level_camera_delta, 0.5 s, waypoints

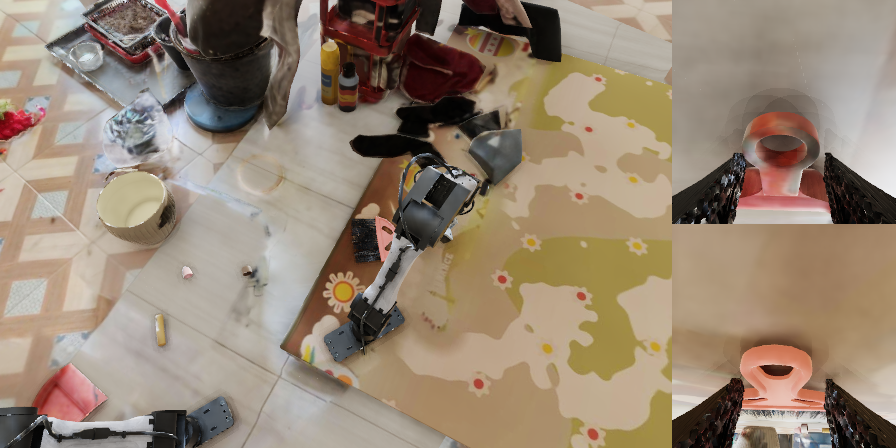R 195 1012 514, -49 87 -3, 6 1 -100, 55. L -676 1008 15, 15 96 22, -83 1 56, 55. Camera 1027, 0 88 48, 100 0 0

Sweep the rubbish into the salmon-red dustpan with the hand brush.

R499500500499500500445 L500500500499500500445
